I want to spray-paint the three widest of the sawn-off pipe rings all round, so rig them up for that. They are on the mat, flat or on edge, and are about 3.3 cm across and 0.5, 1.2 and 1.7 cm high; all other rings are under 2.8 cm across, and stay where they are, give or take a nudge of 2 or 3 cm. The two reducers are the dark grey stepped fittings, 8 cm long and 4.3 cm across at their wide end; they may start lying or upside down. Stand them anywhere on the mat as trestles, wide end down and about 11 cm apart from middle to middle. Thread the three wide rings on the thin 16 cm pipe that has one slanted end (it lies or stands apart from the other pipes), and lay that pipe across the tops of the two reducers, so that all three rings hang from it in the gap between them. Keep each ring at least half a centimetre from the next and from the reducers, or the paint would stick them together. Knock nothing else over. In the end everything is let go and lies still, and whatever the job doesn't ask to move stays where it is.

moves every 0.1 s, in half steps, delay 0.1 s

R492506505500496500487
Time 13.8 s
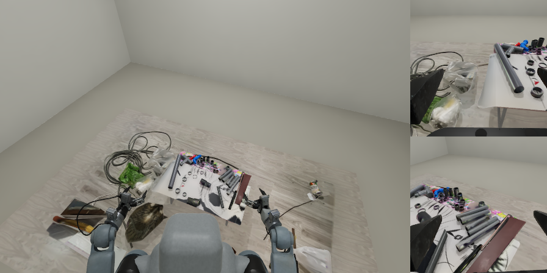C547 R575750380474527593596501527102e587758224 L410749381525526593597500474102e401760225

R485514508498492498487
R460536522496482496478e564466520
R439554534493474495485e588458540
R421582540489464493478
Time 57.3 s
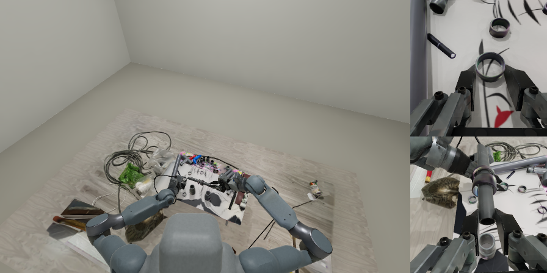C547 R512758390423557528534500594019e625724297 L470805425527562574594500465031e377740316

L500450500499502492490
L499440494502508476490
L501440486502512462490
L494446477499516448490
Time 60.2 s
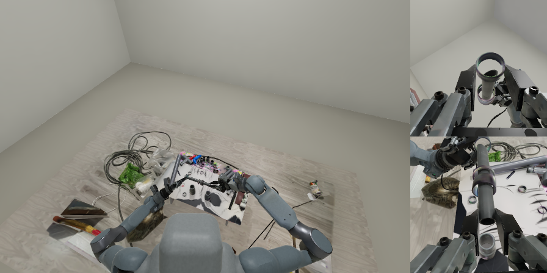C547 R512758390423557528534500594019e625724297 L479757403578449536477423440031e383758302

L541498484
L548500479
L550500479
L546502479e521522488
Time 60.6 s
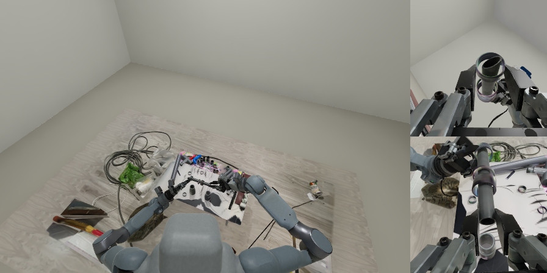C547 R512758390423557528534500594019e625724297 L487757400577448537477423440031e385760302

L535502485e517520488
L521500490
L510500497500500500516
L504500498500502500516
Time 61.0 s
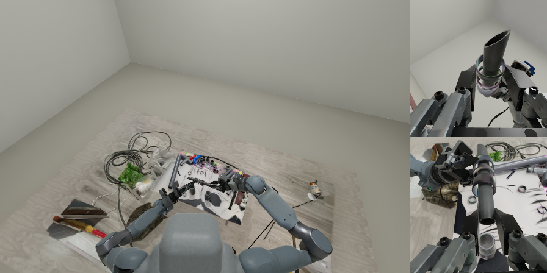C547 R512758390423557528534500594019e625724297 L493758397577448536477423440031e388763300

L502502500500500500514
L500500500500500500505
hold
hold
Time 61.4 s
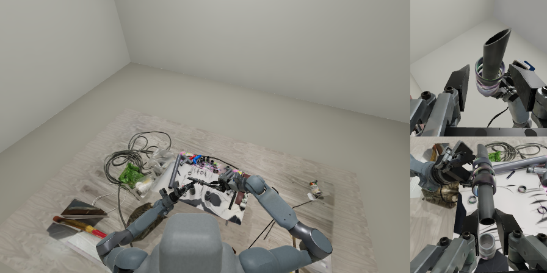C547 R512758390423557528534500594019e625724297 L494758397577448536477423440046e388763300

hold
L494504497
L489508495
L477516488501502506500
Re506480501 L466524485499502510500
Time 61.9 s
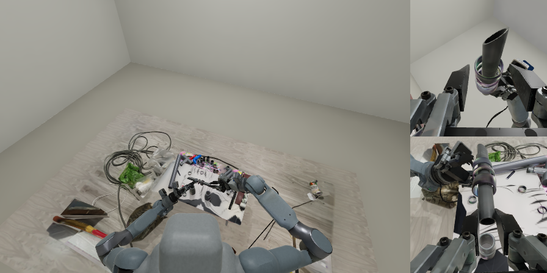C547 R512758390423557528534500594019e626724297 L492759396578449536477423440046e386762300

Re506476501 L467518487497506526500
L477510486496510543500
L477494490498514559500
L483490488495518569500
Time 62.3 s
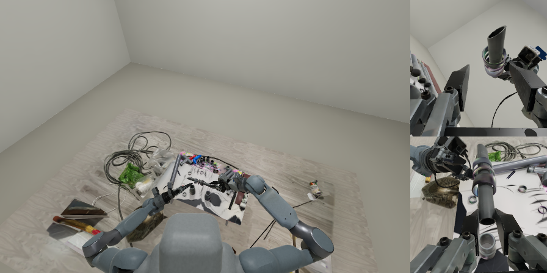C547 R512758389423557528534500594019e626722297 L486764394590471533494417444046e376751298

R502504500 L481482488495520571500
R502510500e506480497 L483482486497520571500e459414514
R504530500502500502490e507482493 L485484489498518562500e478432522
R508546499502502504490 L485482493499516556500
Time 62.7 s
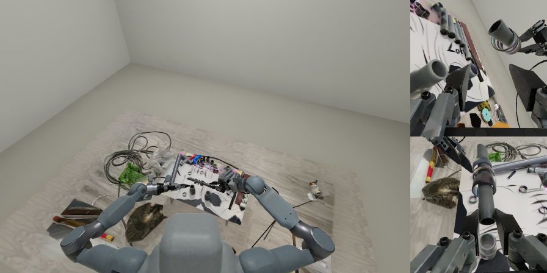C547 R512759389422556528534500594019e627721297 L481765392595523520531420448046e364730300

R510558497 L489488495498512544500
R510562497498502504490 L489492495499510534500
R508550499 L491502495498506522500
R508544497500502502490 L494500499499502514500
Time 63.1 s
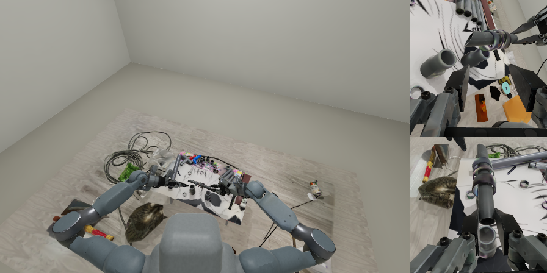C547 R513769389421554529535500594019e627721295 L479763391586550512548431446046e361711309

R504536500 L498502498499502506500
R504538498
R502528500
R500516500 Le500472504
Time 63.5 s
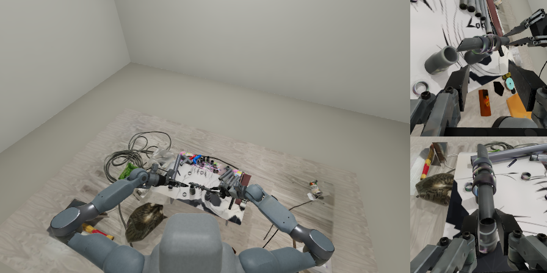C547 R514776389421553530535499594019e627722294 L478763391584553511550432446046e362705311

R502508502 Le500472504
R502504502
hold
hold
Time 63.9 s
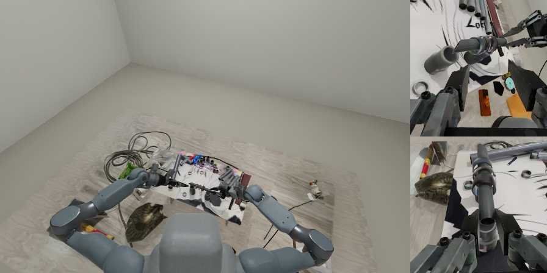C547 R514777389421553530535499594019e627723294 L478763391584553511550432446046e362703311

hold
hold
hold
hold
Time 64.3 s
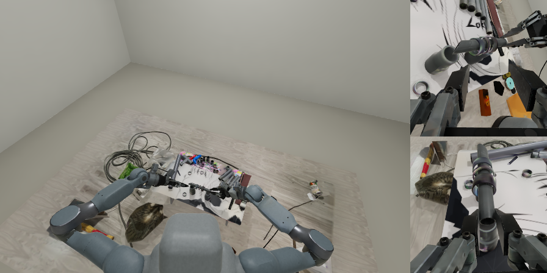C547 R514777389421553530535500594019e627723294 L478763391584553511550433446046e362702311

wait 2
R500502500
R500504498
R500512498
R500520498
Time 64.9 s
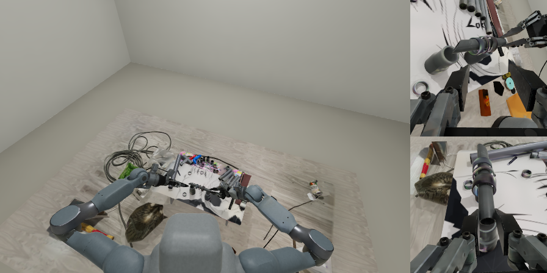C547 R514777389421553530535499594019e627723294 L478763391584553511550432446046e362702312

R500526498
R500526498
R500522498
R500518498
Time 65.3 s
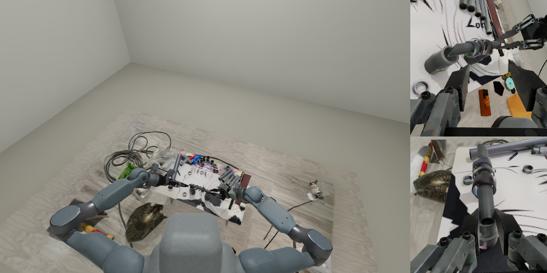C547 R514782389421553530535499594019e626724295 L478763391584553511550432446046e362702312

R498512498
R498508498
R498504498498498500516
R500504498498498500516
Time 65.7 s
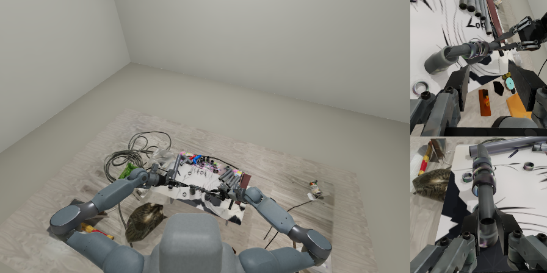C547 R514783389420553530535500594019e626725295 L478763391584553511550432446046e362702312

R500504500500498500513
R500502498500500500505
hold
hold
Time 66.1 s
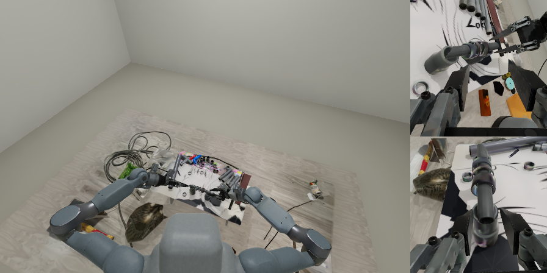C547 R514784389420553530535500594033e626725295 L478763391584553511550432446046e362702312

hold
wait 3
R504496500
R510494497
R523480492
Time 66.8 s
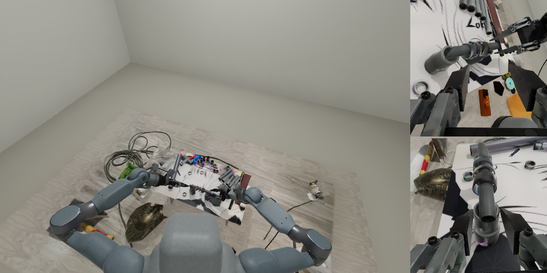C547 R515784389420553529535500594033e626724294 L478763391584553511550432446046e362702312

R535468487
R547450485502500500509
R551438483502500500509
R543440490502500500525
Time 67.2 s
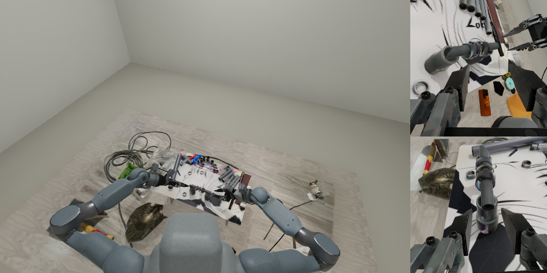C547 R523777385420553529535501594038e629718289 L478763391584553511550432446046e362702312

R531448493502498500520
R518466496502498500513
R510478499
R502490498
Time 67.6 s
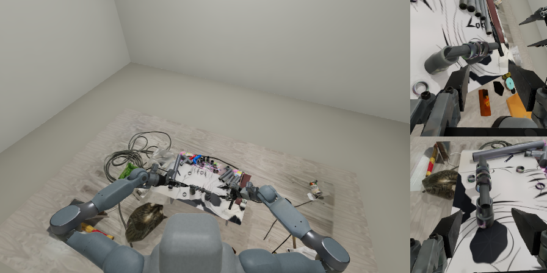C547 R529769384420553529534501594059e631711284 L478763391584553511550432446046e362702312

R500494502
R498496502
R500496502
R500496502
R498496502
R498496502
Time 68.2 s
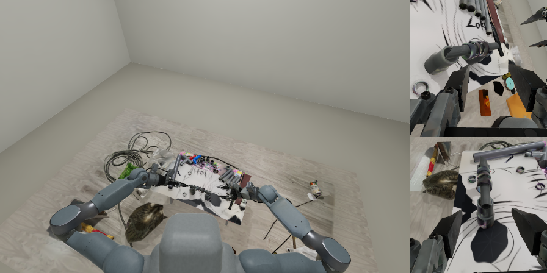C547 R529768383420553529534501594059e631711283 L478763391584553511550432446046e362702312

hold
hold
hold
hold
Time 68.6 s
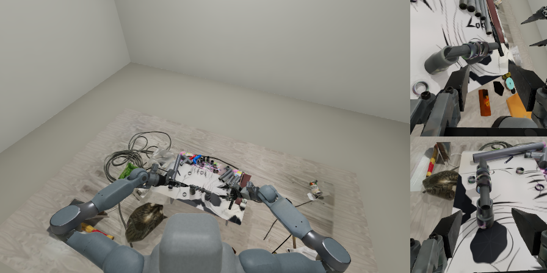C547 R529768383420553529534500594059e631711284 L478763391584553511550432446046e362702312

hold
hold
hold
hold
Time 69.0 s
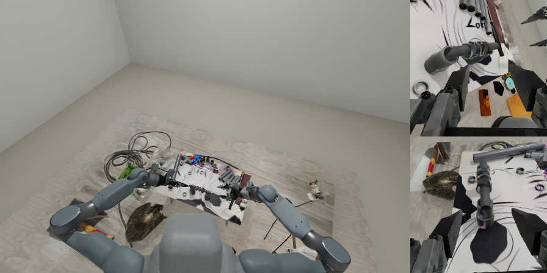C547 R529768383420553529534500594059e631711284 L478763391584553511550432446046e362702312

hold
hold
hold
hold
